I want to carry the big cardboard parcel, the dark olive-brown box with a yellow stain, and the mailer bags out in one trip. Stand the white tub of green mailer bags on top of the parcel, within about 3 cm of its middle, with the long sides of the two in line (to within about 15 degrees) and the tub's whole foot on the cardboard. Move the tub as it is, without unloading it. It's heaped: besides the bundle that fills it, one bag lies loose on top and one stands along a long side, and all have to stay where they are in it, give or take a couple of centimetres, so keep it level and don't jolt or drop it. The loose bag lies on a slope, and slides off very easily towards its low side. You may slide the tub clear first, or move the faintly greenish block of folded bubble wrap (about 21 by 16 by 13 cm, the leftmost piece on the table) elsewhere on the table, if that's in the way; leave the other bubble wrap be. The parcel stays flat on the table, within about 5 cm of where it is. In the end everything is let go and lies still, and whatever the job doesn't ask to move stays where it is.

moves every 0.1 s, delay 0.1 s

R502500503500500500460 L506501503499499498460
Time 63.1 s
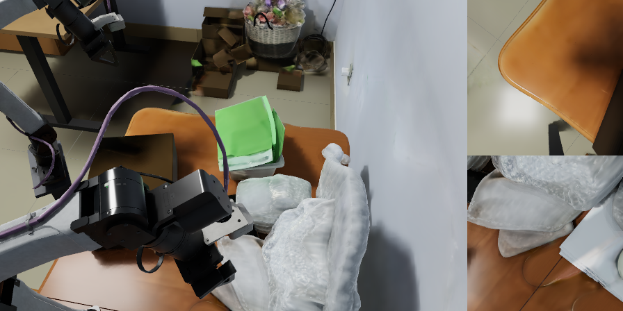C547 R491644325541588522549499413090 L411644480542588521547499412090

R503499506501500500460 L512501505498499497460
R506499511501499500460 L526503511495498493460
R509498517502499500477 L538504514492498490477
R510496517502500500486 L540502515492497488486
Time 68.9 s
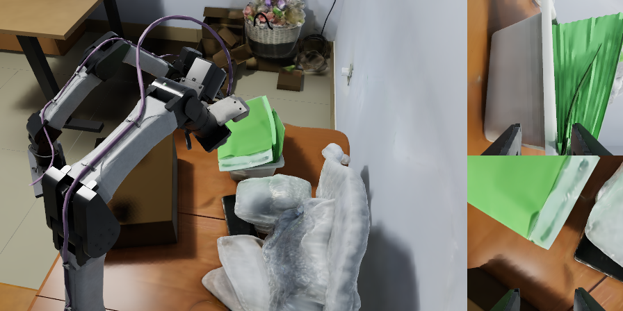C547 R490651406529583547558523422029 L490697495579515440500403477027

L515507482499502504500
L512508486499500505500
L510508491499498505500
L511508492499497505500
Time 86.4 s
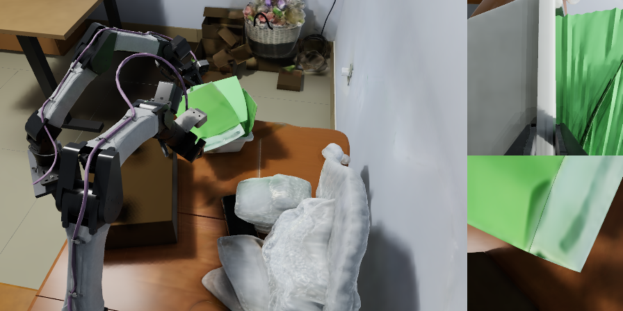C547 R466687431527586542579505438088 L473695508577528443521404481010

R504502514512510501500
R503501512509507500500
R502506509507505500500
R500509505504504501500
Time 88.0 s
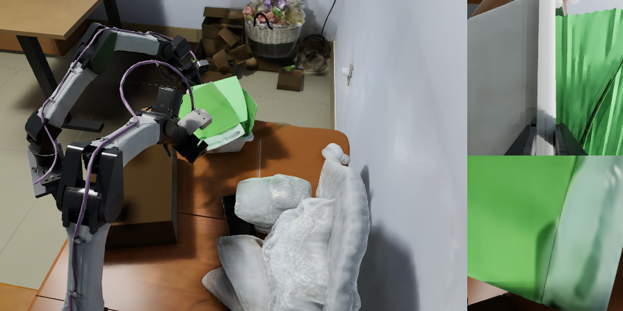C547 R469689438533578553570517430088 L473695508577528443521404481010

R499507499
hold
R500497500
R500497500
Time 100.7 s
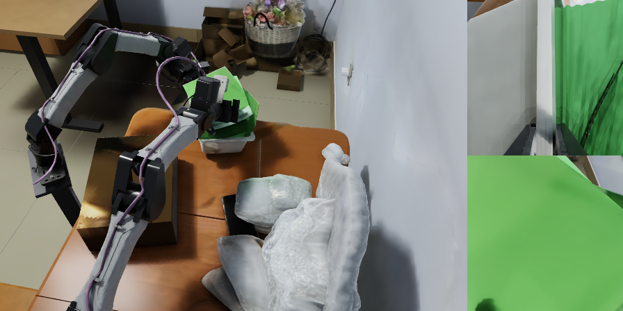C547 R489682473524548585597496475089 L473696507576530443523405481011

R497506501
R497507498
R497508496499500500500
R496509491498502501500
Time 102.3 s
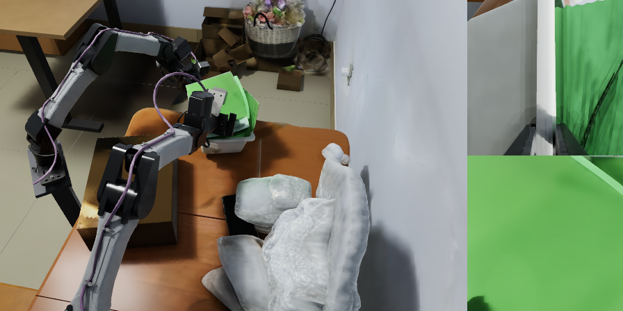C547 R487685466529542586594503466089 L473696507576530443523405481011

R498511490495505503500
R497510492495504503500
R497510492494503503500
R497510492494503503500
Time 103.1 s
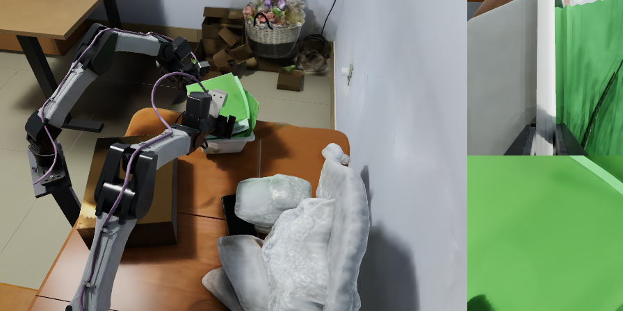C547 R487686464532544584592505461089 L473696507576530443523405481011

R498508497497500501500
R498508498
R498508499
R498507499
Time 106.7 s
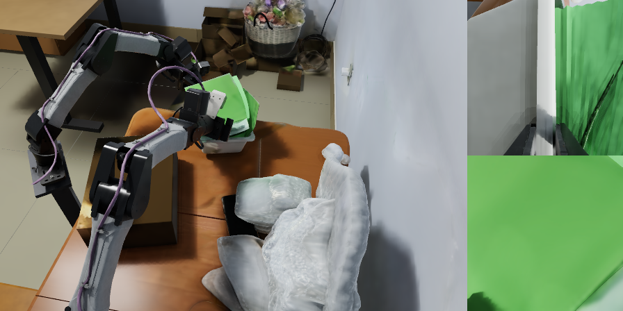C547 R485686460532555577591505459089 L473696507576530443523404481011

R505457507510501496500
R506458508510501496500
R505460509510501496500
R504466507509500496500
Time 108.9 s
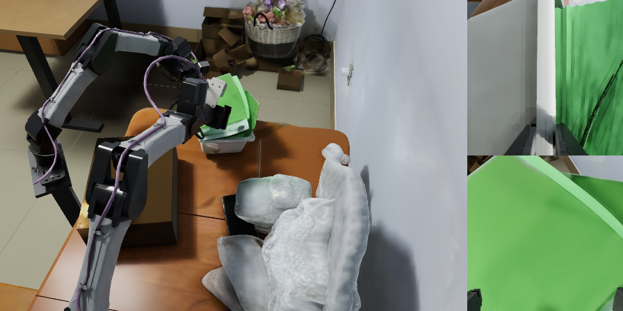C547 R486675461534546582591507458061 L473696507576529442523404481011

R503491479509507520476
R506480473512509524484
R509463472516510524500
R510454474519510524500
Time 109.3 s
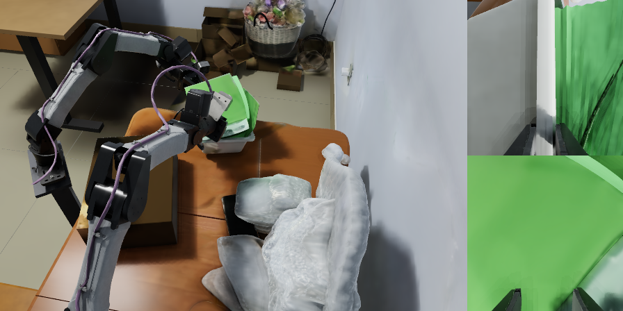C547 R487682456531551580584524452027 L473696507576529442523404481011

R508457474519509524500
R507468474518509525500
R506479473517509526500
R505488475516509526500
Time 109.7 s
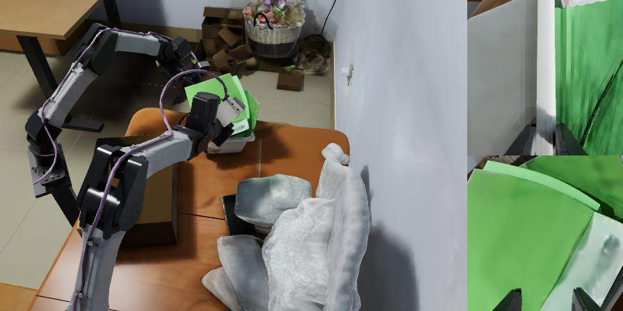C547 R492675448529546584570550448027 L473696507576529442523404481011

R505492477517508526500
R504495483517508525500
R504497488518508525500
R504498494518509524500
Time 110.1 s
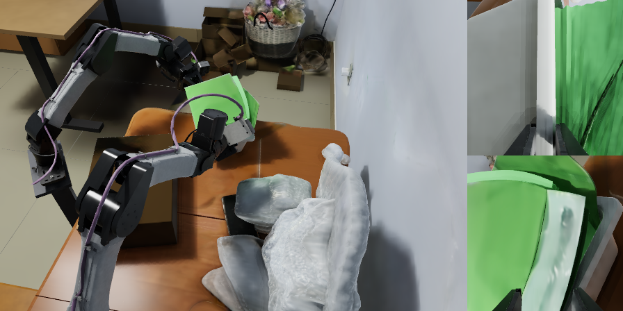C547 R494680441527544586548571449027 L473696507576529442523404481011

R504501497518509524500
R505508500517509525500
R507519502515509526500
R508528503513509527500
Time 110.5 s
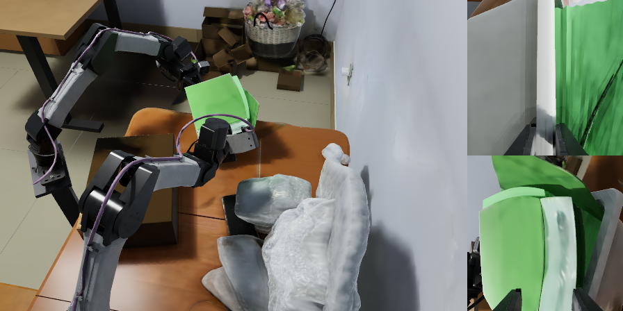C547 R496681441526535590526587459027 L473696507576529442523404481011

R508529503512508526500
R506519501510506520500
R506512502508505515500
R506507502507504511500
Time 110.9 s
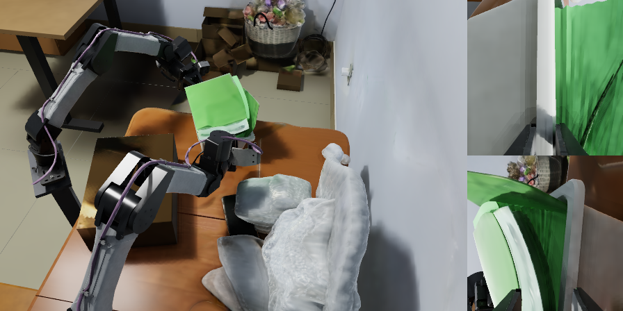C547 R499690442526532591502594466027 L473696507576529442523404481011

R506507503506503509500
R506506503505502507500
R507503503503501504500
R507500504503501502500
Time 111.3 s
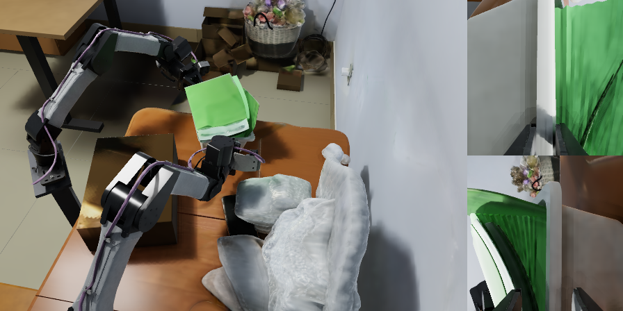C547 R499694443526531591493595470027 L473696507576529442523404481011

R507499505
R507502504
R506504502
R504503500
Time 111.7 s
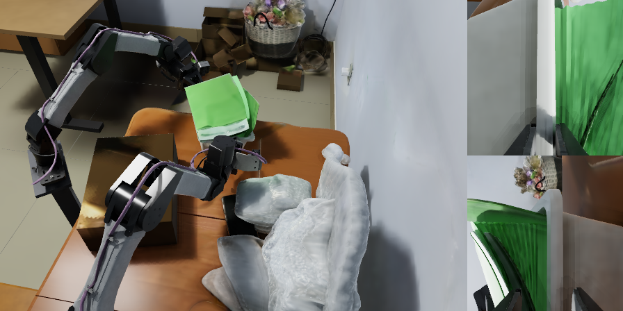C547 R501695445526529592491596472027 L473696507576529442523404481011

R504500500
R503497500
R503497500
R503498499
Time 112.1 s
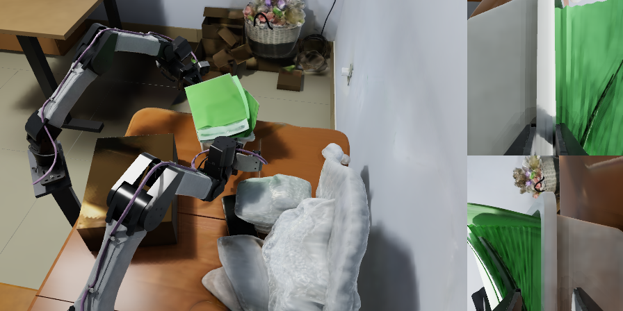C547 R501695445526530592491595472027 L473696507576529442523404481011

R503498499
R502499499
R502499500
hold
hold
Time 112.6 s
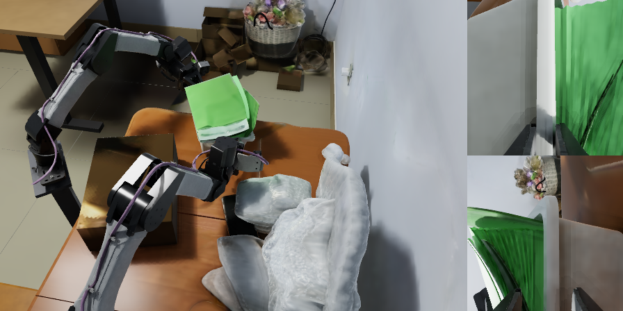C547 R502695445526529592491596472027 L473695507576529442522404481011

hold
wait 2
R504503502
R508504504
R513507508
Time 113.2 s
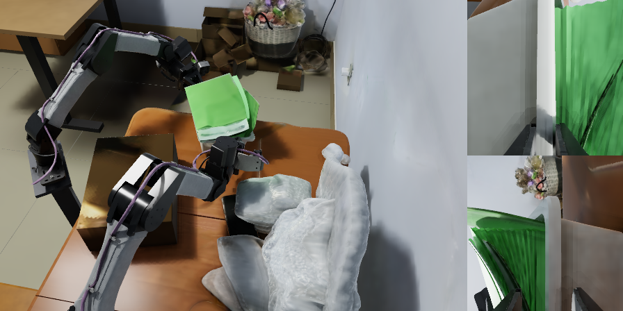C547 R502695445526529592491596473027 L473695507576529442522404481011

R513508509
R509509507498501501500
R505509506497501501500
R503509507497500501500
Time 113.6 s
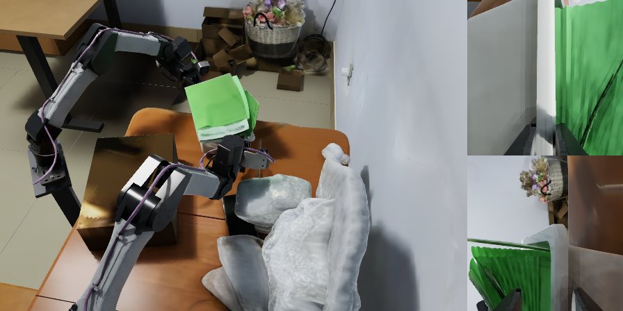C547 R507696448527527592492596475027 L473695507576529442522404481011

R503509508
R502509507497501501500
R500510506497501502500
R499510507497500502500
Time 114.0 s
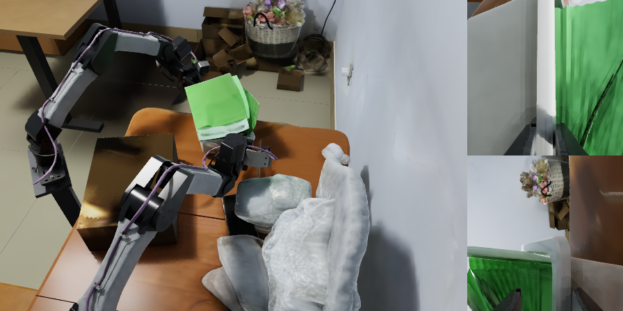C547 R509696450527526593492597475027 L473695507576529443523404481011

R499510508497500501500
R498510506497500501500
R497510503497501501500
R496510502497500502500 L500501497
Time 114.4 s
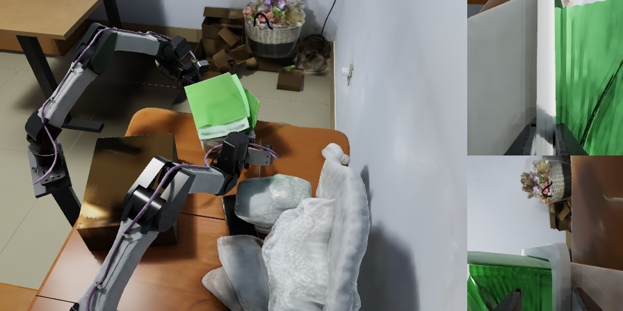C547 R510696452528526593492597475027 L473695508577529443523404482011

R495510502497500502500 L500501497
R495510502497500502500 L500501497
R496510501497500501500 L500501497
R496510501497500501500 L500501497
R496509501497500501500 L500501497
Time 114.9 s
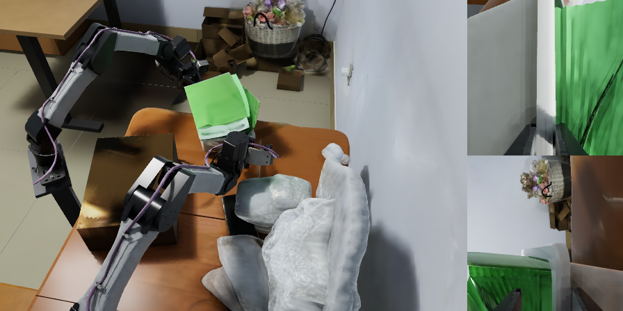C547 R510696452528526593492597475027 L473695508577529443523404481011

R495509501497500501500 L500501497
R496509501497500501500 L500501497
R495509501497500501500 L500501498
R495509501497500501500 L500502498
R495509501 L500502498
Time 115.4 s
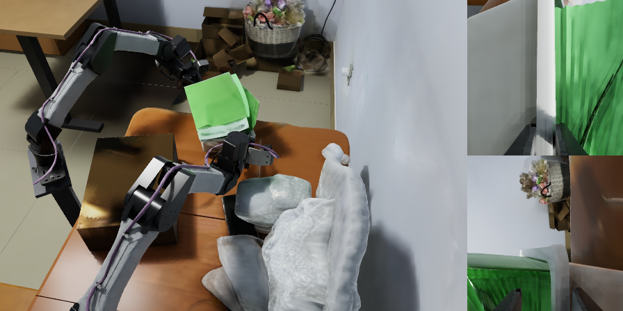C547 R510697452528527592491596475027 L473695508577529443522404480011

R497506501 L500502498
L500502499
R503494499 L500502499
R504493499 L499502500
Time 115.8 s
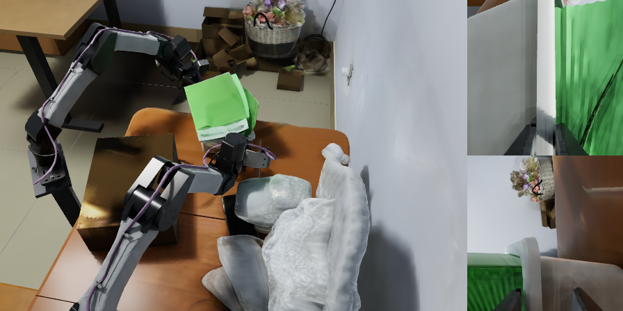C547 R508701453526530592490595471027 L473695508577529443521404479011

R503493499 L499502500
R503493500 L499502500
R502493500 L499502500
R501493500
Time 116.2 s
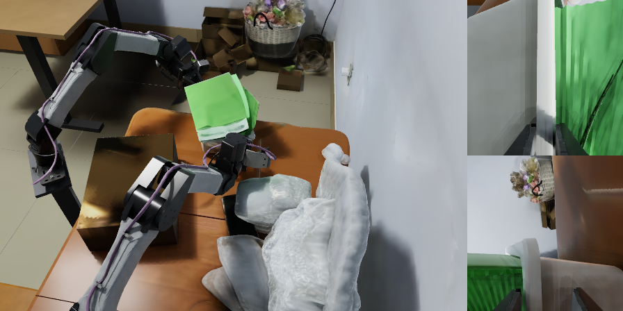C547 R508701453527531591490595471027 L473695508577529443521404480011

R501493501
R500493501
R500493501
R500494501
R501494501
R501493501
R500491502
R499492504
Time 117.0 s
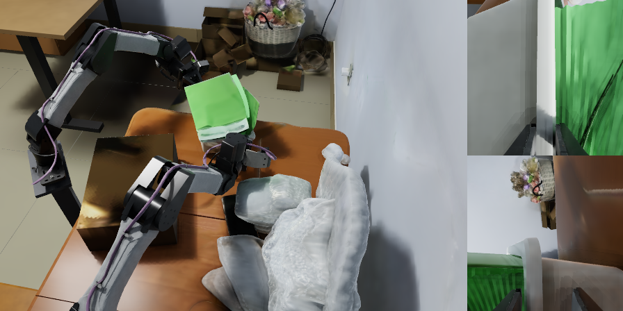C547 R508700453527530591490595471027 L473695508577529443522404481011

R499493506
R500494505
R499498503
R498501501
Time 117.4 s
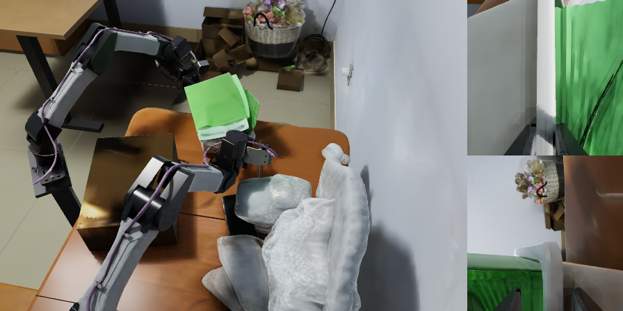C547 R509698454528529592491596473027 L473695508577529443522404481011

R498502501
R498502501
R498502501
R498502501
R498502501
R498502501
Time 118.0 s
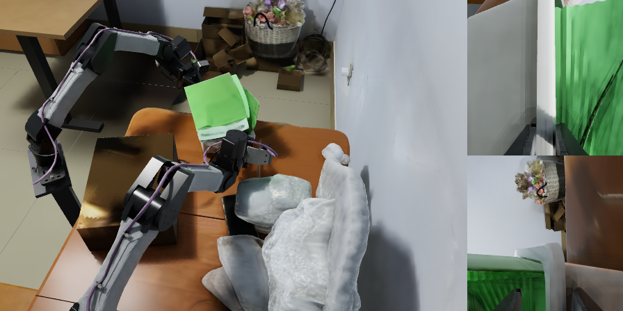C547 R509698454528529592491596473027 L473695508577529443522404481011

R498502501
R498502501
R498502501
R498502501
R498502501
R498501501
R498501500
R498501500
hold
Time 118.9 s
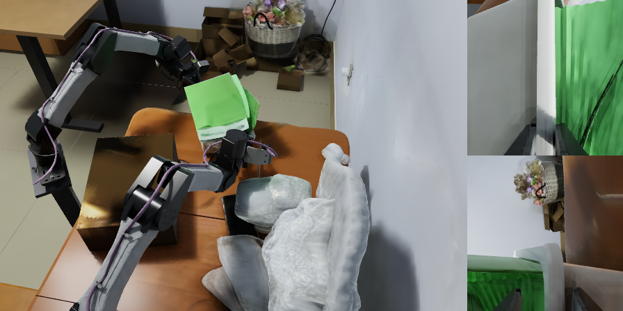C547 R509698454528529591491596472027 L473695508577529443522404481011

hold
R499503501500500500473
R499505501500500500473
R500502502501500500488
R501500502502500499490
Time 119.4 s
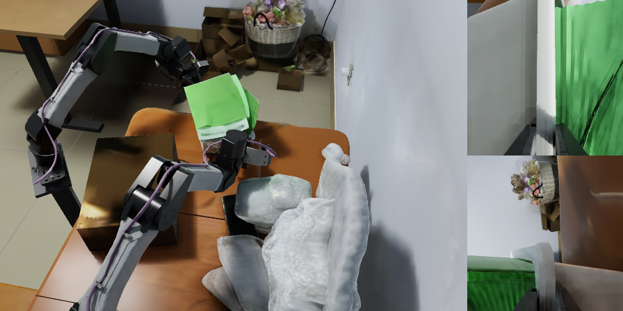C547 R509699454528531591490595471010 L473695508577529443523404482011

R501500502502500499490
R501501502502500499490
R501499502501500499490
R501497503 L500499501500500499490
R500494503499499498490 L500498502499500499490
R500491504 L499497502498500498490
R500491504 L499497502
R500488504499499497490 L500495501498500497490
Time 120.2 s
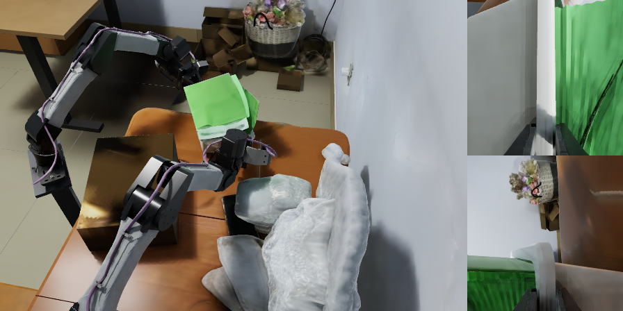C547 R509699454527532591489595470010 L472696508577529443524404483011

R501485503499499496490 L500494501498500496490
R501484503499499496490 L501493501498500496490
R500483503500499496490 L501491501498501496490
R500482503500499496490 L501490501498501496490
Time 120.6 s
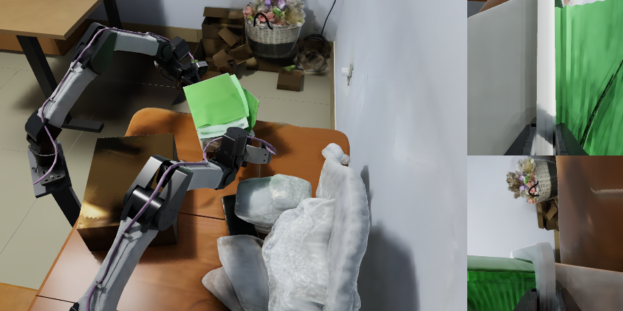C547 R509699455527533591490594469010 L472696508577529443524404484011

R500482502500500496490 L501490501499501495490
R500482502500500496490 L502490501499501495490
R500482502500500496490 L502490501499501495490
R500482502500500496490 L502490501499501495490
